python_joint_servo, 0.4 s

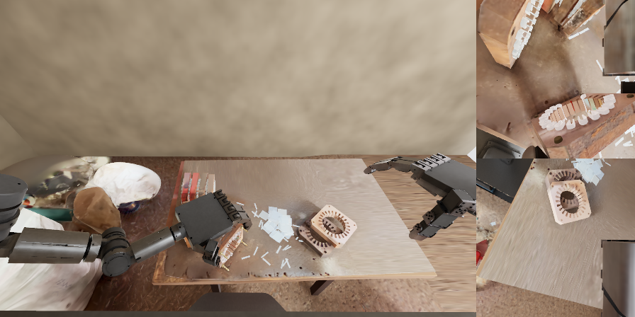R joints 99 -11 63 94 -165 -18 62, 346 -475 260, -9 14 -99, -94 32 13, 162, tips -100 4 163, -213 -171 119, -192 -197 120, -52 -80 41, -34 -101 43. L joints -146 -83 28 64 -99 37 -150, 320 51 107, -3 3 -100, 96 -27 -3, 117, tips -105 23 157, -170 154 140, -142 171 144, -47 84 40, -29 104 40. Torso joints 11. Base. Camera 33 0 758, 72 0 -70, 0 -100 1
right.servo_j([1.730, -0.187, 1.099, 1.638, -2.887, -0.314, 1.075])
right.gripper.move(0.162)
right.move_thumb(-0.100, 0.004, 0.163)
right.move_index(-0.213, -0.171, 0.119)
right.move_middle(-0.192, -0.197, 0.120)
right.move_ring(-0.052, -0.080, 0.041)
right.move_little(-0.034, -0.101, 0.043)
left.servo_j([-2.551, -1.452, 0.483, 1.108, -1.730, 0.639, -2.613])
left.gripper.move(0.117)
left.move_thumb(-0.105, 0.023, 0.157)
left.move_index(-0.170, 0.154, 0.140)
left.move_middle(-0.142, 0.171, 0.144)
left.move_ring(-0.047, 0.084, 0.040)
left.move_little(-0.029, 0.104, 0.040)
torso.move(0.011)
base.move(0.000, 0.000, 0.000)

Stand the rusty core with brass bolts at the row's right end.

left.servo_j([-2.552, -1.461, 0.483, 1.090, -1.719, 0.636, -2.636])
left.gripper.move(0.102)
left.move_index(-0.169, 0.153, 0.141)
left.move_middle(-0.140, 0.169, 0.144)
left.move_ring(-0.047, 0.084, 0.039)
